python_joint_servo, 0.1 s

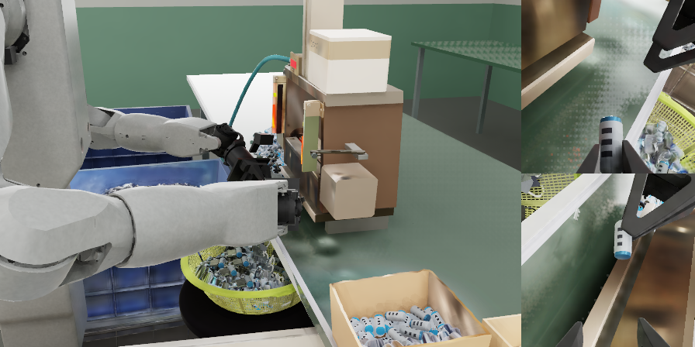R joints -26 -57 50 99 45 38 5, 541 -128 81, 26 89 -38, 9 37 93, 32. L joints 12 32 -37 -104 36 29 23, 529 -28 65, 39 -84 -37, -84 -49 23, 13. Camera 297 -1098 527, 18 92 -35, 98 -19 0
right.servo_j([-0.456, -0.995, 0.881, 1.736, 0.783, 0.662, 0.090])
right.gripper.move(0.032)
left.servo_j([0.204, 0.558, -0.640, -1.819, 0.624, 0.504, 0.401])
left.gripper.move(0.013)

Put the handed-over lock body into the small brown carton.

right.servo_j([-0.450, -1.000, 0.876, 1.740, 0.787, 0.643, 0.085])
right.gripper.move(0.033)
left.servo_j([0.253, 0.479, -0.674, -1.751, 0.603, 0.481, 0.452])
left.gripper.move(0.000)
